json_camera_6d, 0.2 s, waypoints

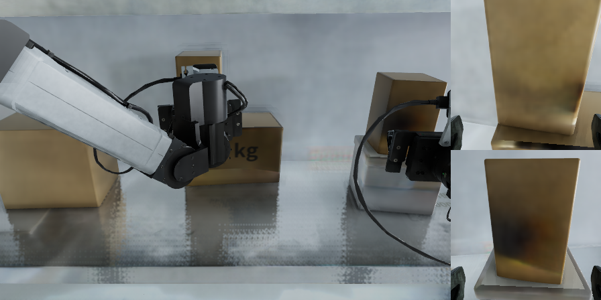R 321 -19 519, 11 -41 91, 99 3 -11, 97. L -53 -76 625, -17 -40 90, 98 -10 14, 98. Camera 369, -1 -92 -40
{"right": {"position": [0.321, -0.019, 0.519], "rotation": [-0.016, -0.913, -0.408, 0.993, 0.032, -0.111], "gripper": 0.097}, "left": {"position": [-0.053, -0.076, 0.625], "rotation": [-0.034, -0.912, -0.410, 0.985, -0.100, 0.141], "gripper": 0.098}}

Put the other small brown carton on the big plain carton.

{"right": {"position": [0.323, -0.005, 0.511], "rotation": [-0.015, -0.920, -0.392, 0.991, 0.039, -0.129], "gripper": 0.098}, "left": {"position": [-0.051, -0.077, 0.638], "rotation": [-0.013, -0.917, -0.399, 0.986, -0.077, 0.146], "gripper": 0.098}}
